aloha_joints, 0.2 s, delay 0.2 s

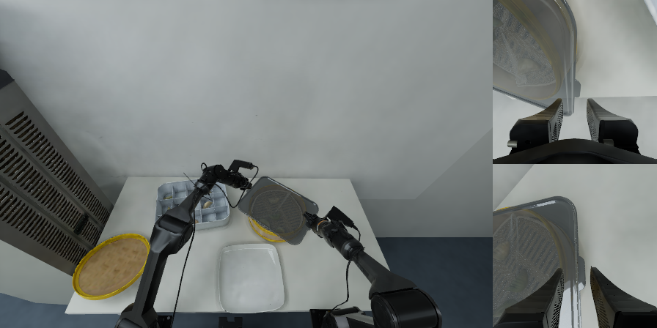R joints 7 79 -38 -23 23 69, 321 -292 114, 55 -8 -83, -59 -74 -32, 27. L joints -22 138 -125 -34 51 20, 518 -27 113, 31 -58 -75, 56 75 -35, 28. Camera -82 17 897, 68 -4 -73, -3 -100 3
[-0.377, 2.409, -2.181, -0.586, 0.895, 0.354, 0.28, 0.118, 1.377, -0.657, -0.394, 0.402, 1.204, 0.27]

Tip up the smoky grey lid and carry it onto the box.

[-0.376, 2.418, -2.122, -0.613, 0.832, 0.397, 0.28, 0.116, 1.408, -0.611, -0.472, 0.319, 1.284, 0.27]
